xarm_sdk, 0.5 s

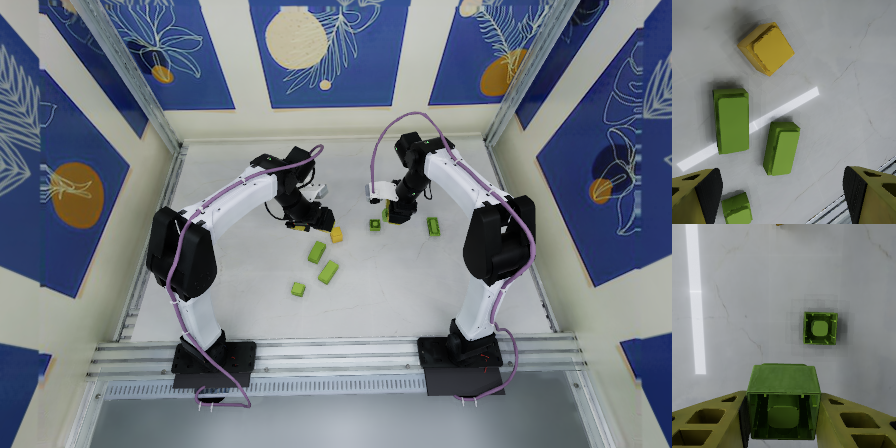R 344 -154 123, -3 30 -95, 100 -1 -3, 31. L 299 45 129, -9 -40 -91, -32 -85 41, 63. Camera -113 -5 851, 51 0 -86, -2 -100 -1
right.set_servo_cartesian([344.3, -154.5, 123.3, -177.9, -17.3, 89.1])
right.set_gripper_position(282)
left.set_servo_cartesian([299.4, 45.3, 129.5, 155.8, -3.2, -19.1])
left.set_gripper_position(573)

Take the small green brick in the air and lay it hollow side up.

right.set_servo_cartesian([343.1, -197.2, 92.8, -172.9, 3.3, 90.6])
right.set_gripper_position(191)
left.set_servo_cartesian([281.3, 66.9, 97.5, 180.9, 6.9, -23.9])
left.set_gripper_position(579)
